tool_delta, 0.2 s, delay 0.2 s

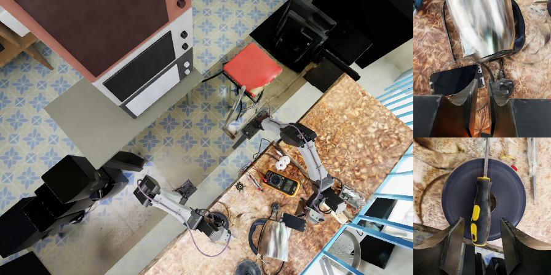R 43 1187 -256, 52 79 -33, -44 -8 -89, 47. L 456 1097 -191, -50 42 -76, -84 -2 54, 13. Camera 1271, 0 98 18, 100 0 0

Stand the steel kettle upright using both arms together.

R539492500496493442501 L500500500500500500499
